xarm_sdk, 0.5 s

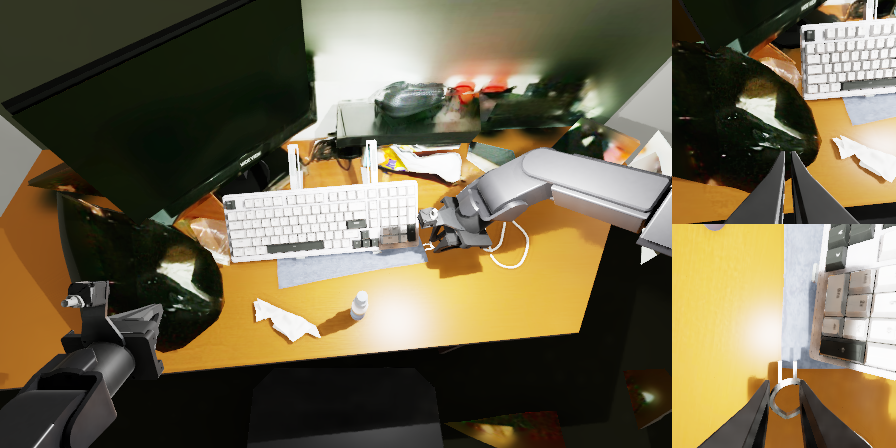R 483 -181 81, -7 36 -93, 98 18 -1, 22. L 327 291 181, 77 -1 -64, -1 -100 1, 5. Base. Camera 218 24 625, 50 0 -87, -1 -100 0
right.set_servo_cartesian([483.1, -180.6, 80.8, -179.3, -21.4, 100.0])
right.set_gripper_position(191)
left.set_servo_cartesian([326.6, 291.3, 181.0, 179.4, -50.1, 0.1])
left.set_gripper_position(41)
base.move(0.0, 0.0, 0.0)

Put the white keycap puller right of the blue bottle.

right.set_servo_cartesian([423.0, -157.6, 71.0, -180.1, -21.3, 86.5])
right.set_gripper_position(155)
left.set_servo_cartesian([326.6, 291.2, 181.0, 179.4, -50.1, 0.1])
left.set_gripper_position(42)
